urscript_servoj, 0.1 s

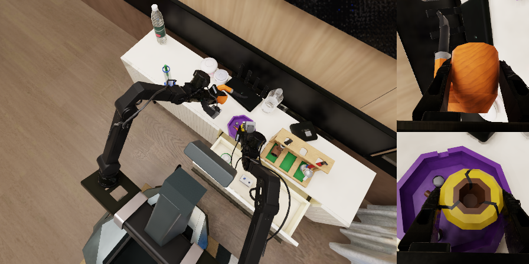R joints 33 131 -92 -30 -7 -13, 537 -10 207, 73 47 -50, 54 -84 0, 56. L joints -18 102 -84 -6 -9 103, 527 158 338, 67 -43 -60, -55 26 -80, 50. Camera 120 -45 1140, 25 21 -94, 64 -77 0
servoj([0.5678, 2.2811, -1.6041, -0.5253, -0.1239, -0.2286]) # right
rq_move(108) # right
servoj([-0.3091, 1.7723, -1.4584, -0.1044, -0.1499, 1.7930]) # left
rq_move(124) # left

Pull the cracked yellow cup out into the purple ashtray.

servoj([0.5580, 2.3029, -1.6040, -0.5372, -0.1148, -0.2297]) # right
rq_move(217) # right
rq_move(233) # left
